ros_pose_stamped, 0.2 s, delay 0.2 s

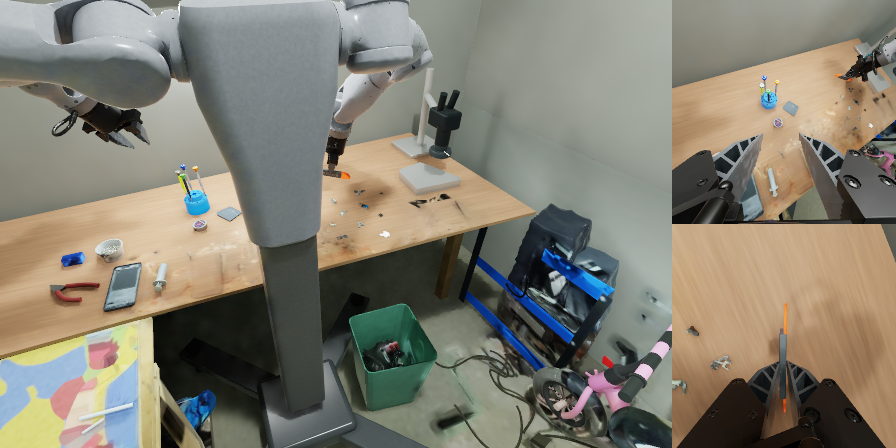R 475 -271 65, 16 12 -98, 92 -38 10, 5. L 334 277 315, 35 -38 -85, -40 -89 23, 45. Camera -628 101 707, 75 -27 -60, -34 -94 -1
right_pose: {position: {x: 0.4754, y: -0.2707, z: 0.0649}, orientation: {x: -0.824, y: -0.557, z: -0.100, w: 0.007}}
right_gripper: {position: 0.0050}
left_pose: {position: {x: 0.3340, y: 0.2775, z: 0.3153}, orientation: {x: 0.947, y: -0.172, z: 0.216, w: 0.161}}
left_gripper: {position: 0.0448}

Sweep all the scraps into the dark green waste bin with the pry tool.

right_pose: {position: {x: 0.4499, y: -0.3535, z: 0.0433}, orientation: {x: -0.778, y: -0.627, z: -0.028, w: -0.027}}
right_gripper: {position: 0.0000}
left_pose: {position: {x: 0.3340, y: 0.2773, z: 0.3154}, orientation: {x: 0.947, y: -0.172, z: 0.216, w: 0.161}}
left_gripper: {position: 0.0457}
